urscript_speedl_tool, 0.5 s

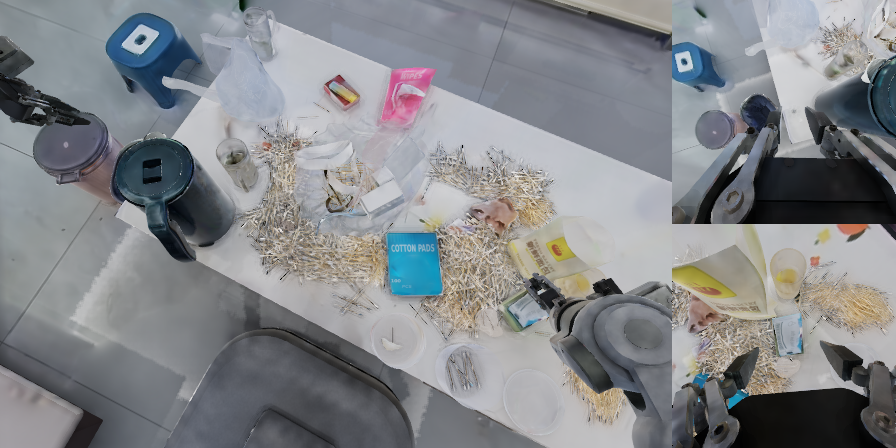R 392 640 34, 30 94 16, 49 0 -87, 88. L -462 504 363, 29 91 31, 73 0 -68, 33. Camera 753, 0 95 30, 100 0 0

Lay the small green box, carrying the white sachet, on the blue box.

speedl(in_tool([-0.019, -0.002, 0.106, 0.00, 0.00, 0.00]), a=5) # right
rq_move(0) # right
speedl(in_tool([-0.001, 0.001, 0.000, 0.00, 0.00, 0.00]), a=5) # left
rq_move(161) # left
